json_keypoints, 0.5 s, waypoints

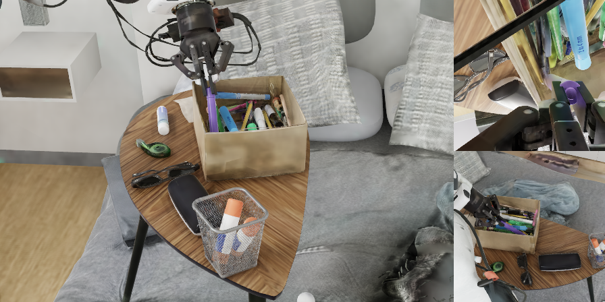R 670 247 135, 16 -64 -75, 94 -12 31, 13. Camera 656 -1123 820, 3 86 -52, 100 -4 -1
{"arm": {"points": [650.7, 323.4, 225.8, 654.7, 249.1, 130.3, 685.5, 245.2, 140.2]}}

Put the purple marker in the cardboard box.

{"arm": {"points": [650.5, 328.5, 200.5, 665.6, 250.8, 109.7, 684.4, 248.7, 116.9]}}
